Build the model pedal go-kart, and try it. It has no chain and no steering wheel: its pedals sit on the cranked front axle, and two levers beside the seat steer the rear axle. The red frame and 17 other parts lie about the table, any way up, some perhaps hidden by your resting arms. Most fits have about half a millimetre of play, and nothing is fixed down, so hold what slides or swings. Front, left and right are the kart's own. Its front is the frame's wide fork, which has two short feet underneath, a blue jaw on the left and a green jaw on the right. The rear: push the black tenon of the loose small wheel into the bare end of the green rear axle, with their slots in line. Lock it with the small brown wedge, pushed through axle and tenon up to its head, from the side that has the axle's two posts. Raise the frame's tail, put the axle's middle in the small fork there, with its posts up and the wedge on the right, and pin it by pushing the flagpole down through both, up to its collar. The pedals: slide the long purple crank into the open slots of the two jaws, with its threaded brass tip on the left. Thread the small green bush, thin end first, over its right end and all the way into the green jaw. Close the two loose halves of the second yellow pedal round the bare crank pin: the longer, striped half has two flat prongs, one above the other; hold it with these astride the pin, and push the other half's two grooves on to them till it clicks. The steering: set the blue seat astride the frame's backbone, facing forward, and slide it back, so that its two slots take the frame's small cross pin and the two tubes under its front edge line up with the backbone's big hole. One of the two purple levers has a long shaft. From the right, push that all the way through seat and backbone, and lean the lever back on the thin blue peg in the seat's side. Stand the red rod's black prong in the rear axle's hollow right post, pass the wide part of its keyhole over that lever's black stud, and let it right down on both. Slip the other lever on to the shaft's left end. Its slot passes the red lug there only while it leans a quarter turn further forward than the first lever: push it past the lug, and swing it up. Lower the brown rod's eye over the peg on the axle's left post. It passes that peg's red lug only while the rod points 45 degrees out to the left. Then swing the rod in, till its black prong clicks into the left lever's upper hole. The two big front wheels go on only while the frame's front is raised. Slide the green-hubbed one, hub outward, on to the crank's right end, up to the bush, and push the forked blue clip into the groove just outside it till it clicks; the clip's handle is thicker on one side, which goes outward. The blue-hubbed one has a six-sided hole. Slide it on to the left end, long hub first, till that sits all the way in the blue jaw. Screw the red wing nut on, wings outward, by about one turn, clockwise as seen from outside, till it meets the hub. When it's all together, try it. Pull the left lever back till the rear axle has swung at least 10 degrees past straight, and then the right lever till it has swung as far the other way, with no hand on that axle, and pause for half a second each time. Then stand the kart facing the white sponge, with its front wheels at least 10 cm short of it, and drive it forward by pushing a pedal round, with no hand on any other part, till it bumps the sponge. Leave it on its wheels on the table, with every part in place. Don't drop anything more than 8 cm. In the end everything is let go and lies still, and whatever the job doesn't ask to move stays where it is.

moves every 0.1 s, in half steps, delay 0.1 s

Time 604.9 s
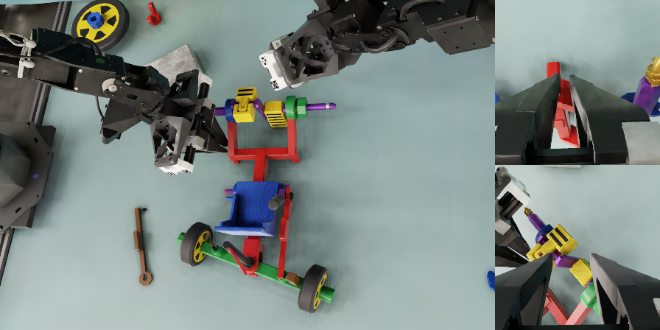C563 R475642346430565529566544561027 L447669331539591489517505598006

R502492544500510502500
R519502561497518494500
R536516563495520484500
R537518557496514480500
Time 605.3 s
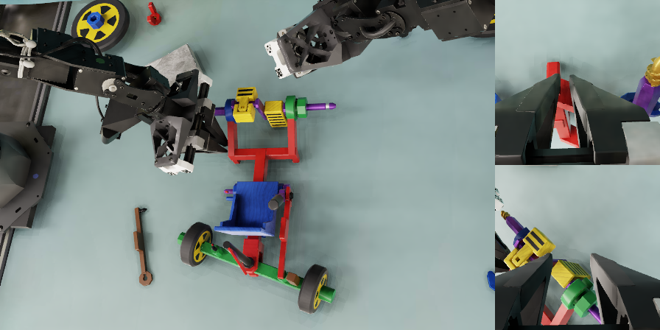C563 R478645352435569531572543554027 L447669331539591489517505598006

R543520555494514478500
R549522554492518479500
R548520550492518479500
R552518550494518478500
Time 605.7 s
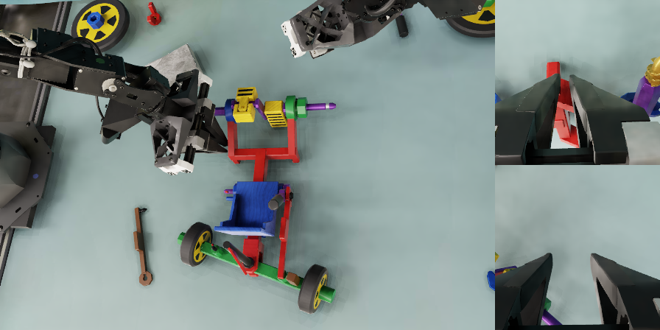C563 R487651361449579533583535544027 L447669331539591489517505598006

R556516549494518478500
R554514546494518480500
R558512545494520478500
R562512545492520477500
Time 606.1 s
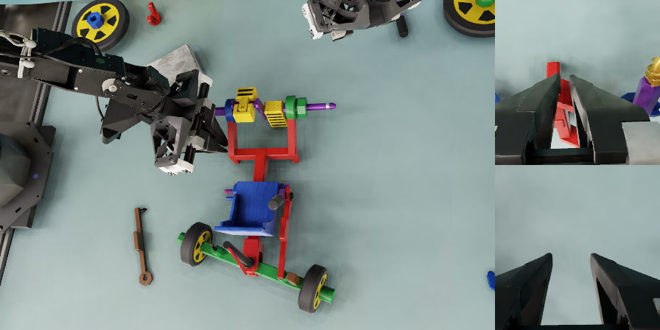C563 R497655368464587534591525533027 L447669331539591489517505598006

R558510541494518480500
R562508541494520480500
R561506537494520480500
R557504533494520482500
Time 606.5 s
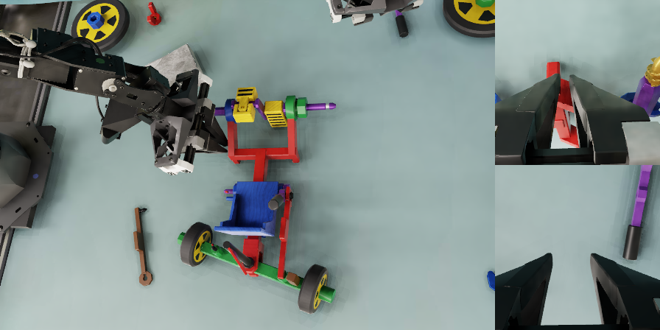C563 R509659374482593532597512520027 L447669331539591489517505598006

R545506530497516486500
R534508527499512488500
R526506524499508490500
R522502520499508494500
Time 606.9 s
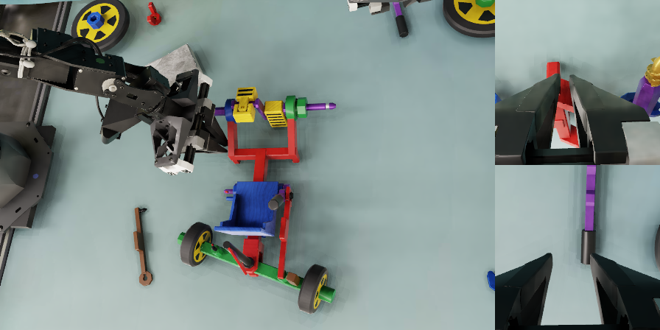C563 R516661377491595531599505512027 L447669331539591489517505598006

R518500519500506496500
R509504515
R503506516
R499508514
